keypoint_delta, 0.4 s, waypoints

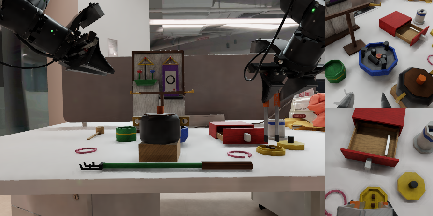R 239 -6 439, -10 70 71, 99 0 14, 32. L -124 -71 443, 65 42 64, 70 0 -71, 28. Camera 118, 0 3 100, 100 2 0

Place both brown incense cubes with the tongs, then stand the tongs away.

R503506500499502497489501499 L500500500503500497497500504
